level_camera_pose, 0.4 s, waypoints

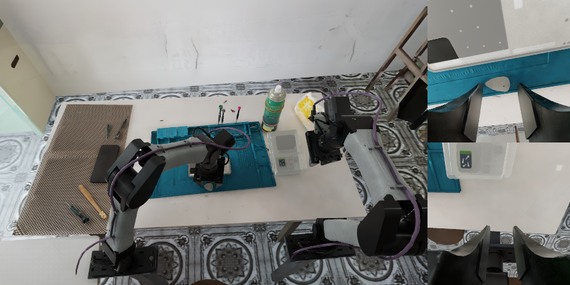R 326 745 425, -3 95 32, 99 0 11, 33. L -25 886 413, 2 99 16, 99 0 -12, 49. Camera 906, -1 83 56, 100 1 0
R582686356497595532599500511033 L494722353502599516599500488049

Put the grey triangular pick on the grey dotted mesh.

L493723354501599514599500488050
